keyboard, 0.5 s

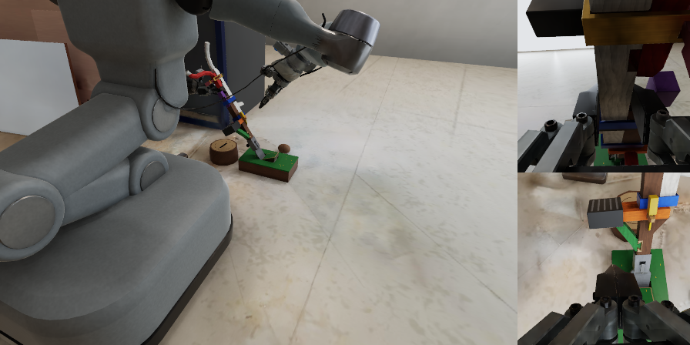R 9 435 1099, -54 81 23, 40 0 92, 0. L -140 432 1262, 91 -3 -41, -41 1 -91, 24. Camera 755, 0 56 83, 100 0 0

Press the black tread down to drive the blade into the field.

R> a1 r1 L> a8 f6 w3 k1 l2 x24
